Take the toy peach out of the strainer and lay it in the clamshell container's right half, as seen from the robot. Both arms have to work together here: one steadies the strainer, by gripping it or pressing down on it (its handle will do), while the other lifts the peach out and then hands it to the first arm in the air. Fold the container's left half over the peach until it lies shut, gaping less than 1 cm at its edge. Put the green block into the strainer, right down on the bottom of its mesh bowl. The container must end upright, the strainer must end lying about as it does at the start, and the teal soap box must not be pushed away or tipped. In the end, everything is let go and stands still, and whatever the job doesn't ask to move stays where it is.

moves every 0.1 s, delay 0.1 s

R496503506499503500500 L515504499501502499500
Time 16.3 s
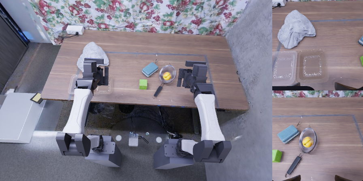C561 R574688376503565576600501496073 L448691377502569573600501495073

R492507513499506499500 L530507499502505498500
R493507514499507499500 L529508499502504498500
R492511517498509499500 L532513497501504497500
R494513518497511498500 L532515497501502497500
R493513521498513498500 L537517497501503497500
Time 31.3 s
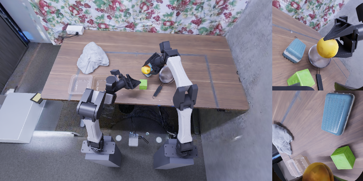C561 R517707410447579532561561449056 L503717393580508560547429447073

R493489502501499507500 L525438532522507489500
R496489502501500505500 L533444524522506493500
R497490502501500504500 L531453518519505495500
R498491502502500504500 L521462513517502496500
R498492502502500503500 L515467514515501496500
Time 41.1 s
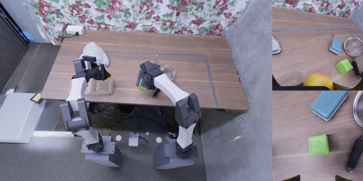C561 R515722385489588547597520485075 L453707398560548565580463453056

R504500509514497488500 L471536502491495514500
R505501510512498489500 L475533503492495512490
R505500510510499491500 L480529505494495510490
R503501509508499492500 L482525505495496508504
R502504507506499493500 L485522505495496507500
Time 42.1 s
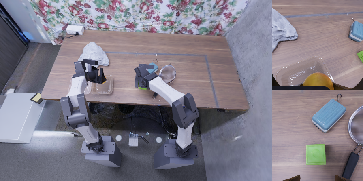C561 R516724390502580559600502493075 L444720398545564563589477461056

R501505501503499497500 L491515504497497503500
R501504500502500497500 L492512504497497502500
R500503499 L493510504498498501500
R500503499 L493510504498498501490
R499502499 L494510504
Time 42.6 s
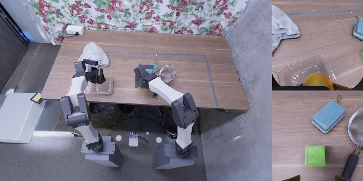C561 R517724390504579561600500494075 L442722399542566562590478462056

L495508504498499501504
L496503504
R501502499 L497499504
R501501500 L499497502
L500498501501500500490
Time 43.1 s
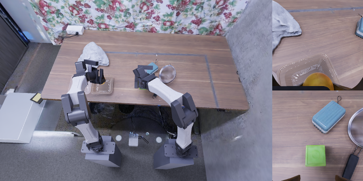C561 R516725390505579561600498494075 L441724399541567561590478463056

hold
L500499500500500500504
R498505506 L500507500
R496512512500499501500 L500515500
R496519518 L500520500
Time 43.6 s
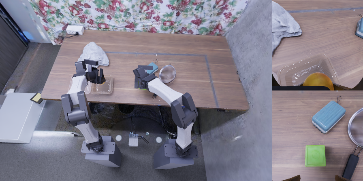C561 R516726390505579561600498494075 L441724400541567562590479463056

R496521522 L501526497499500500490
R496512518 L502523495
R495506520502499503500 L502520495499500499504
R493501520503499504500 L501517497
R492502520503498505500 L501517497
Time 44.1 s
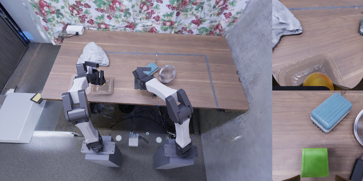C561 R517735394507580560600495495075 L441729400541567562591479463056

R494501516502499504500 L502515496
R495501514501499504500 L502514495498500499490
R495500513501499504500 L502513495
R494500514501499504500 L502514495498500499504
R495500513501499504500 L502516494
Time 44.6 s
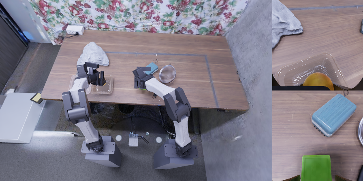C561 R516739398507579561600495495075 L441731401541566563591480463056

R495500513501499504500 L503516493497500499500
R495500513501499504500 L503516493497500499500
R495499512501499504500 L502514493497500499490
R495497510501499503500 L502512493
R495495508501499503500 L502511493497500499504
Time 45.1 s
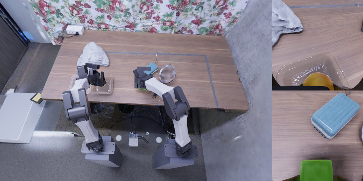C561 R516741400506579561600496495075 L441733401541566563591480463056

R495493507501499504500 L502510493
R495493507501499504500 L502510493
R495493507501499503500 L502510493
R496494506501500503500 L502509494498500499490
R498497504 L502506496
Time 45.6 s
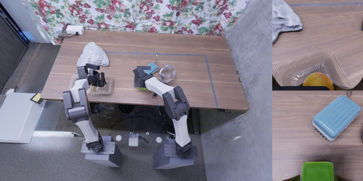C561 R516740402505579562600497496075 L441735400541567562591479463056

L501502499500500500504
R501502498
R500502498 L499498501
R500502498 L500499501
R501502499 L500499500500500500490
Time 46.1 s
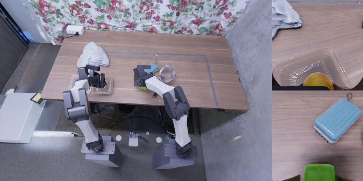C561 R515739403503578562600499496075 L441736399541567562590479463056

R501502499
R501501499 L500500500500500500504
hold
hold
R501501499500500500464 L500500500500500500519
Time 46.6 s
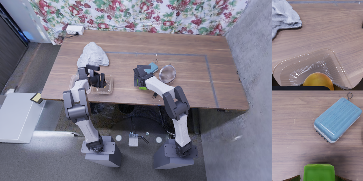C561 R515739403503578562600499496075 L441736399541567562590479463056

R501501499500500500464 L500500500500500500518
R500501499500500500478 L500500500500500500513
hold
hold
hold
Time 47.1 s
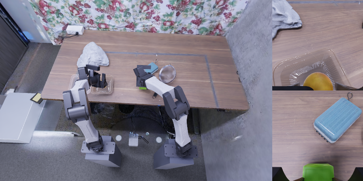C561 R515740403503579562600499496043 L441736399541567562590479463074

R500500499500500500506
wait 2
R500499499 L496486494
R500497499 L493473488
R501497499 L494473488
R502481499500503499500 L488460486
R503466499500507499500 L484452485
R505453500501513498500 L474455488500499496500
R507443504504518498500 L466460491499497492500
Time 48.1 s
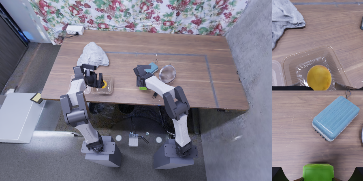C561 R516737402506580560600498493044 L436728395539568562591479465074

R508448502505518498500 L469472493498497491500
R513458497503519496500 L470485493496497489500
R518466495501520495500 L472496494493497487500
R520469497501520495500 L472499496493497486500
R525476501501521495500 L468496497494496486500
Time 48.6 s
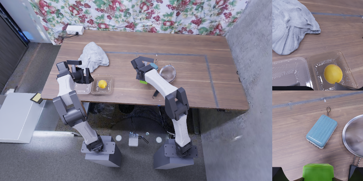C561 R518720404518576562596499473044 L419719396539566564592471474074

R530485501500521494500 L467492498496496487500
R533490502500520494500 L469491499496497487500
R539494505500521494500 L469494499496496487500
R544495508501522495500 L468496498496496486500
R542495510502521495500 L471498497495496486500
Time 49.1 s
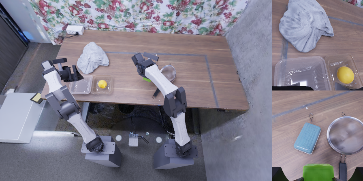C561 R526715405534575556587496452044 L402719399541565565590459484074

R541498511503521495500 L470502496495495486500
R537500511503520495500 L471505495495495486500
R534501510503518496500 L475507495496495486500
R526499507503513496500 L485504495497497488500
R522499506503512496500 L490505495497498489500
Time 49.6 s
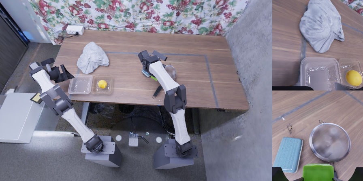C561 R540717409549573547573494432044 L387722400542563565586449495074

R517499506503510497500 L493503497498498490500
R515501507503510497500 L493504498499498491500
R513502505502508497500 L493504496499498492500
R514500505502508497500 L493503496499498493500
R513498505503507497500 L494502498500498494500
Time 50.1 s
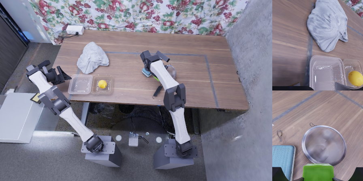C561 R545720410555572542566493425044 L382725399545562564582443499074

R512496506503506497500 L495500499500498494500
R511496506503506497500 L496500499500498494500
R511497506503506497500 L495501499500498494500
R510497505502505497500 L496500498500498494500
R509496503502504497500 L499499498500499494500
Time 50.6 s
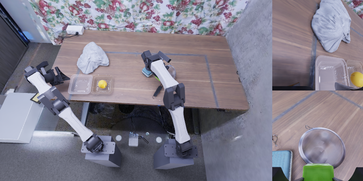C561 R548722411558571539561494421044 L379727399545562564581441501074

R507494503502502497500 L501497499500499495500
R506493502502502497500 L502496499500499495500
R506493502502501497500 L502495499500499496500
R506493502502501498500 L502496500500499496500
R504494502 L502497500500499496500
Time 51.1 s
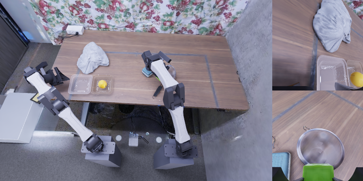C561 R549722411560571538559493420044 L378728399546561564579439502074

R503495502 L501499499500500497500
R502495501
R501496501
R500497501
R500497500
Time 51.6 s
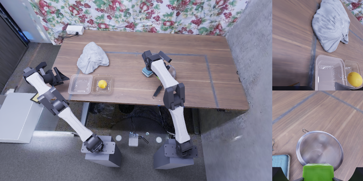C561 R550722411561569538559493419044 L379727399547560564577436502074

R499497500
R499498500
R499498500
R499497500
R499497500
R499498500
R499498500
R499498500
R499498500
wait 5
R505505503498500500500 L501502501500500500460
R510511506496500500500 L503505501500500500460
R516517509494500500500 L504508501500500500474
R521527509491500499500 L506511500500500500495
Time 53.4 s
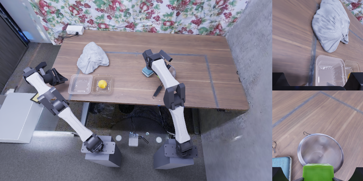C561 R551719413561569540558495419044 L378728399547560564577437502031

R521536508489499499500 L506509500500500500510
R518542506488498499500 L506504501
R514541506488497500500 L506499503503500503500
R511537508490497501500 L508497503503500503500
R506532507492498501500 L506491504503500503500
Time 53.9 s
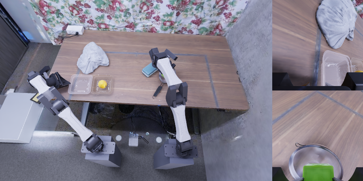C561 R560724416562571534557490418044 L381737397549560563575434504033

R503532505494498501500 L504487506504499504500
R501532503495498501500 L504486505504499504500
R501533502495498500500 L505488503503499503500
R500531500495498500500 L504487504502499503500
R501528501495498501500 L503488504502499502500
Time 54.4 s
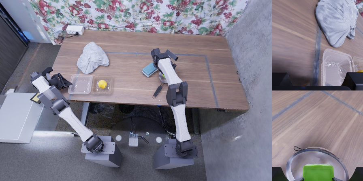C561 R563728418561572533557488419044 L383739398549560563576435502033

R501528501495499501500 L504488503502499502500
R502529500495499501500 L505489502
R502531500495499500500 L506490501
R501531499495499500500 L505487502
R500529498495499500500 L504487502
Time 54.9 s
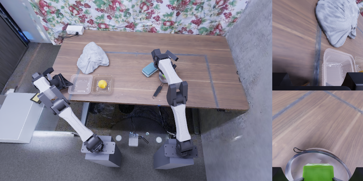C561 R563730419561572534558489419044 L384741398549560564577436502033

R500526497495499500500 L504487502
R500525497495499500500 L504487502
R500524497495499500500 L504487502
R500523497495499500500 L504487502
R500521497495499500500 L503487502
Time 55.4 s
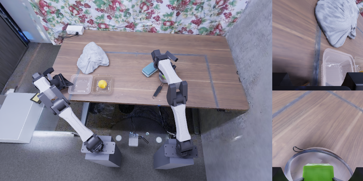C561 R563732419561572534558489419044 L384740398549560564577436502033

R500517497495499500500 L500490501
R501512498497500500500 L498495500
R501506498 L499501498
L499504498
L500504498
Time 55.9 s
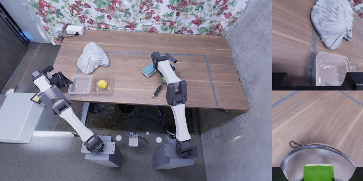C561 R563737419561573531558486420044 L385736399548559565578437501033

L499503499
L500503499
L500503499
L500502499
L500502499
L500502499
L500502499
L500502499
L500502500
L500502500
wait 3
R500499499500500500523 L500501500500500500466
R500499499500500500523 L500501500500500500466
R500498499500500501515 L500501500500500500480
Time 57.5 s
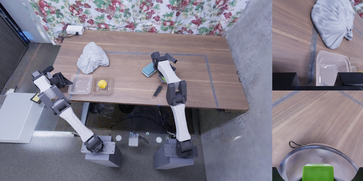C561 R563738418561573531558485420060 L385737399548560565578437501011

R499495502
R499494502
R499494502
R499494502
R499494502
R499494502
R499494502
R494488499503500500500 L500496500500500503499
R490483496503500500500 L499492500500500507499
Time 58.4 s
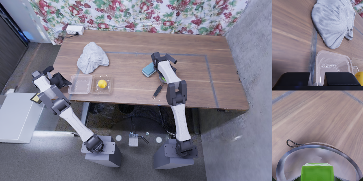C561 R563738418560574530558485420066 L385737399547560564578437502001

R483475491505500500500 L499481500499500515499
R478467487506500500500 L499468501500500523499
R472460483509500499500 L499461502500500526499
R471460480511501498500 L497459504501500527499
R474463478512502497500 L494464504502500526499
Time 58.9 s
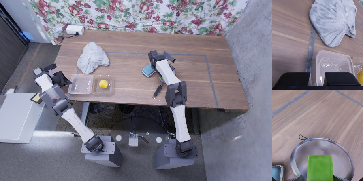C561 R556729416558573537560492420066 L387732398538568563586450502001

R486477484509503497500 L493478501501499519499
R489478486510503496500 L494482499500499518499
R487476486511503496500 L496480500500499519499
R483471484513503496500 L499474500500499521499
R484472488512503497500 L499472502502500518499
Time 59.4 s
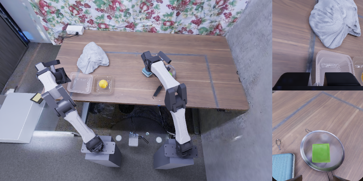C561 R547718411559567545560501420066 L387726398524575562595468503001

R491480491509502497500 L500467503503500522499
R502491494505503497500 L502466501502500526499
R508498496502503496500 L506464499501499530499
R509500497501503496500 L509460502501500532499
R508499498501503496500 L509460503502500533499
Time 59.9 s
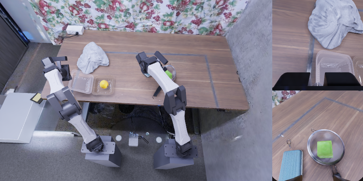C561 R541712409558563551560508421066 L392717398506579561600492501001

R508500498501502496500 L508463502501499534499
R507500497500502497500 L508467499501497533499
R505501498 L509468499501497533499
R502498500 L510469499501497533499
R501498500 L511470498501497533499
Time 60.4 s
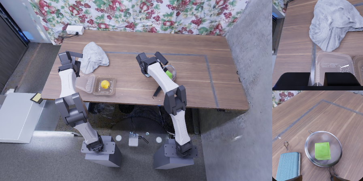C561 R543712408561561550559507419066 L402708399480576562596528497001

L513473498501496533499
L514475497501496533499
L516477497501496533499
L516479496501496532499
L517480496502496532499
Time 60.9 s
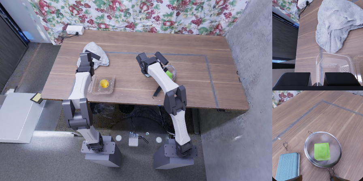C561 R543712408562561550558506419066 L413703400455563563578562495001

L517481495502496532499
R499499500 L518481495503496532499
R499499500 L519482496503496531499
L517484498504496530499
L513488499503495527499
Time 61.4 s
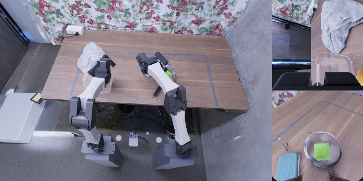C561 R543712408562561550558506419066 L424701400437542565551586493001

L510492499503495523499
L504491498503495516499
L503491497503496513499
L503492497503496512499
L505496498502497511499
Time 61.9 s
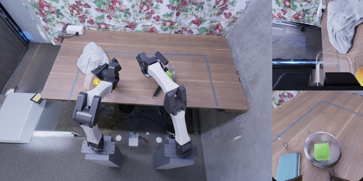C561 R543712408562561550558507419066 L429700400428525565530595496001

L508499499501498511499
L508499498501498510499
L507499498501498510499
L505498498501498508499
L503497498501499506499
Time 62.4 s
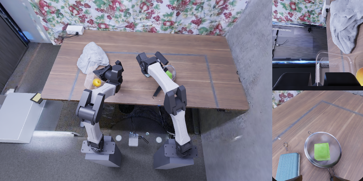C561 R543712408562561550558507419066 L432701400425516565518598497001

L500496497501499503499
L499496497
L500497497
L500498497
L500498497
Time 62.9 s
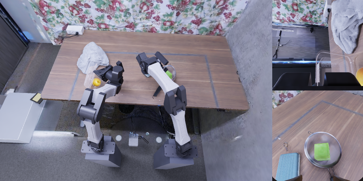C561 R543712408562561550558507419066 L432701400425513565515599498001

L500499498
hold
hold
hold
L500499500500500500540
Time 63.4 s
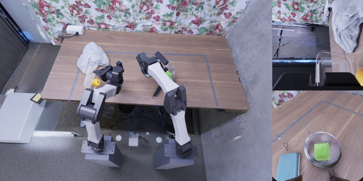C561 R543712408562561550558507419066 L432701400424513564515599498001

L500500500500500500540
L500500500500500500534
L500500500500500500512
hold
hold
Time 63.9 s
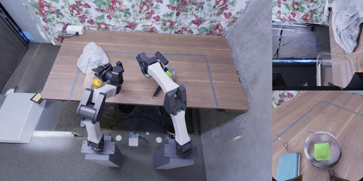C561 R543712408562561550558507419066 L432701400424512564514599498042

hold
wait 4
L507499501
L513498501
L526496502
L534493503
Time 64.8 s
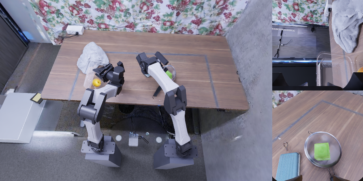C561 R543712408562561550559507419066 L435700399424512564514599498041

L534479497501499493500
L530469489500498487500
L507463482500497477500
L487458477500496470500
L468470478499498464500
